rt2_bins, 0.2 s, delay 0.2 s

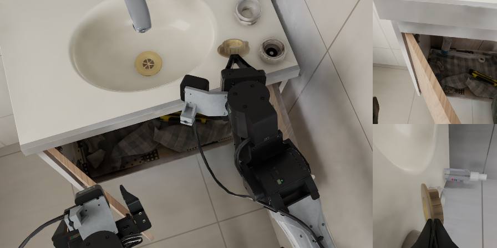R 366 -107 523, 93 -12 -36, 36 -4 93, 2. L 189 176 459, 83 17 -53, 21 -98 2, 98. Camera 43 52 1245, 31 -7 -95, -22 -98 0

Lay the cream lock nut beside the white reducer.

0 128 128 128 128 128 128 255 128 128 128 128 128 128 0
